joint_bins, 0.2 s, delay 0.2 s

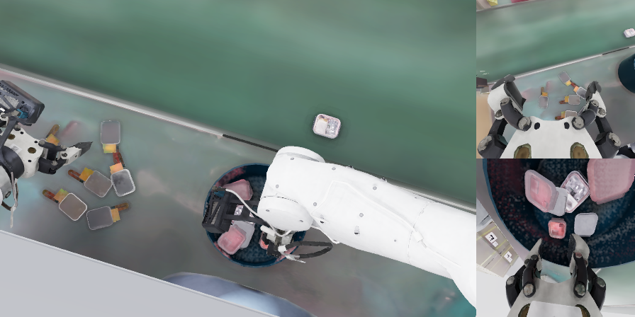R joints 16 -75 -35 -99 8 -12 62, 289 -46 49, -20 -1 -98, 98 0 -20, 47. L joints 110 -80 -123 -133 51 -30 -61, 353 350 151, 78 -22 -59, -26 -96 0, 120. Camera 183 -7 1225, 18 5 -98, 29 -96 0

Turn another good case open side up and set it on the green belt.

127 120 134 130 107 132 133 99 128 128 128 128 128 128 128 255
